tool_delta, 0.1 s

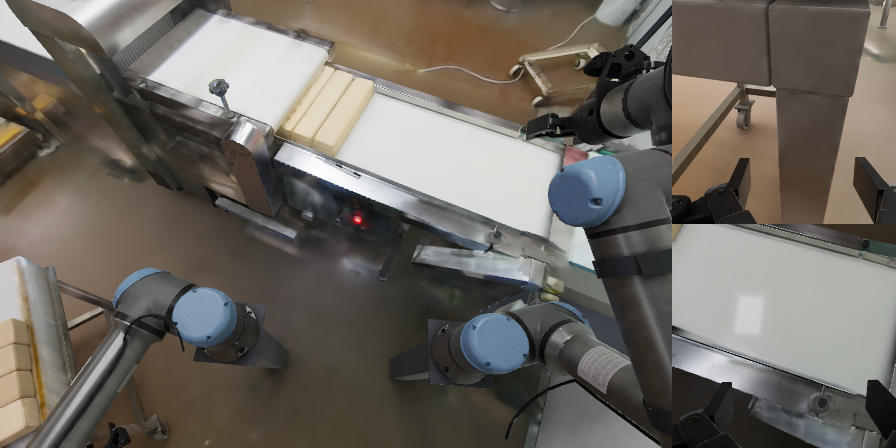R 440 493 451, 4 87 49, 100 1 -10, 88. L -750 1282 -128, -66 39 64, 69 0 72, 71. Camera 920, 2 89 46, 100 -2 0

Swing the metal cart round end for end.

L502502511500500500499
